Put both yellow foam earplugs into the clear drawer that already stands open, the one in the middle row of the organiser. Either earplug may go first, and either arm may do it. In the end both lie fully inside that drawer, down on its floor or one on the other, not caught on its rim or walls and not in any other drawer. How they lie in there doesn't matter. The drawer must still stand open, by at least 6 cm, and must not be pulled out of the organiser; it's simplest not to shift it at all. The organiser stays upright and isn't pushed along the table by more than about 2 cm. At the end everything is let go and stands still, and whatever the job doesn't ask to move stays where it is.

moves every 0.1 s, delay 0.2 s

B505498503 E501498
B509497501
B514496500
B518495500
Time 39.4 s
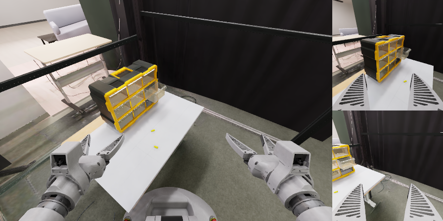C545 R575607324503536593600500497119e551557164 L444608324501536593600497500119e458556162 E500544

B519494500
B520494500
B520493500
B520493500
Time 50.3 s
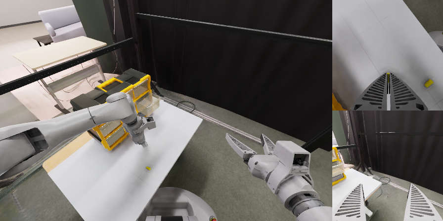C545 R576607324503536593600500496119e551557163 L473669348514599506533501405003e407558294 E500544

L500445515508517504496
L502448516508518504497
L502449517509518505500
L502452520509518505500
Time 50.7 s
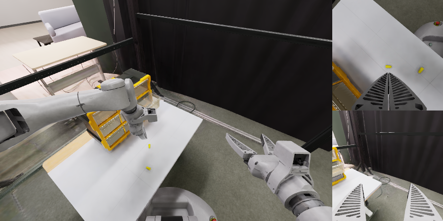C545 R576607324503536593600500496119e551557163 L474649351510599512508511401000e404543298 E500544

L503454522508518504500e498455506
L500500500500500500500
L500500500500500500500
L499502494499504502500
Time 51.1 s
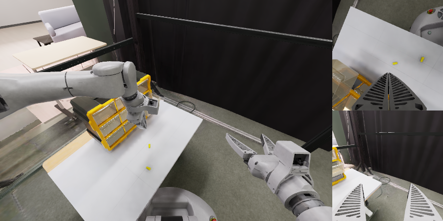C545 R576607324503536593600500496119e551557163 L474636357509598519491519402000e403531300 E500544

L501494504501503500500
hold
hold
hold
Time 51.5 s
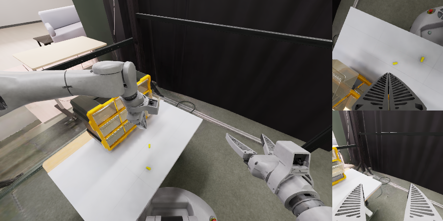C545 R576607324503536593600500496119e551557163 L474636355508598517488518402000e403530300 E500544

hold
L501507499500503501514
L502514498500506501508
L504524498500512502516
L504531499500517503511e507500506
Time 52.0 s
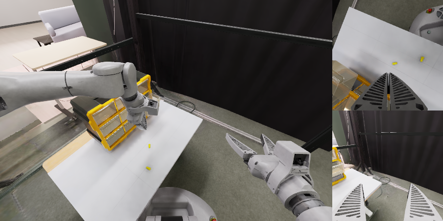C545 R576607324503536593600500496119e551557163 L475639354508598516484517403008e403531300 E500544

L505529499500519503515e509498508
L506521504501519503510
L505519505501519503512
L504520502501519503508
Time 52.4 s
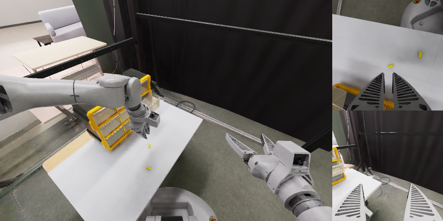C545 R576607324503536593600500496119e551557163 L476652353507599513459515410025e406532302 E500544

L502518501501520503506
L502517500500520503500
L501513503500519503500e511494508
L501510503500519503500e512492509
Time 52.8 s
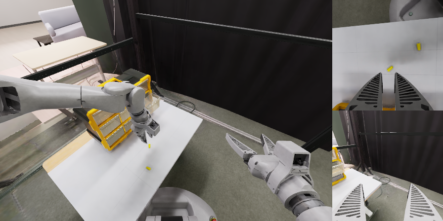C545 R576607324503536593600500496119e551557163 L477660352506599511435512425034e409532305 E500544

L502505507502520503500
L502506506501520503500
L501507504500519503500
L501507504501519503500
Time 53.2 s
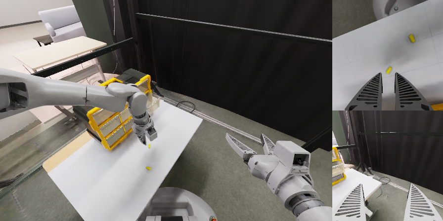C545 R576607324503536593600500496119e551557163 L477664352504600509417508445034e413531307 E500544

L501507503501519503500
L501506503500517503500
L501504503500512502500
L501503502501511502500
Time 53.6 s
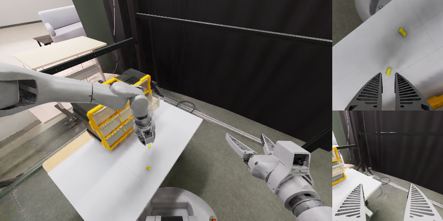C545 R576607324503536593600500496119e551557163 L477667353502600507405504468034e417530310 E500544

L501504502501512502500
L501505503500513502500
L500503503500508501500
L501502502500506501500
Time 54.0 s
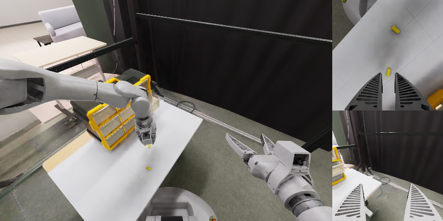C545 R576607324503536593600500496119e551557163 L477669353501600507401502484034e421530311 E500544

L500502502501507501500
L500501502501505501500
hold
hold
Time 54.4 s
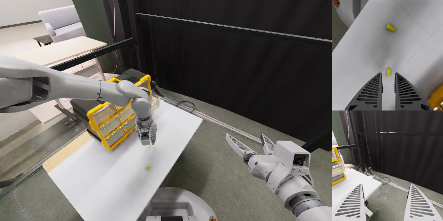C545 R576607324503536593600500496119e551557163 L477670353500600507400501491034e423530312 E500544

hold
hold
hold
hold
hold
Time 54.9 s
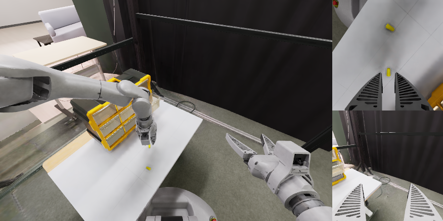C545 R576607324503536593600500496119e551557163 L477670353500600507400500492034e423530313 E500544

hold
L500503500
L500505500
L500506499499501499500
L500506498
L499506498
